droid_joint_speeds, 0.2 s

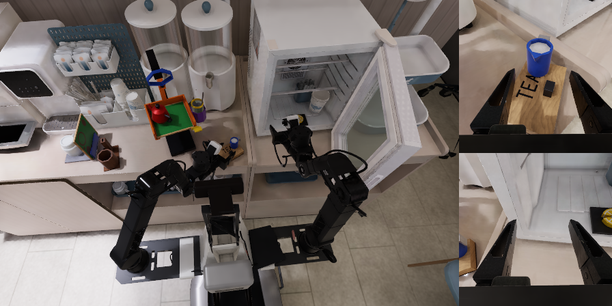R joints 11 97 -31 -49 -1 4, 407 -256 140, 94 17 -30, 16 -98 -7, 59. L joints -46 129 -46 -72 2 -1, 369 -46 66, 70 -68 -21, -69 -72 0, 60. Camera -162 -17 917, 51 -4 -86, -10 -100 -2

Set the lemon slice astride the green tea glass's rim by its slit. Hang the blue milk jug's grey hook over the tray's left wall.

[-0.06, 0.26, -0.31, 0.21, -0.52, 0.20, 0.40, 0.00, 0.00, 0.00, 0.00, 0.00, 0.00, 0.41]
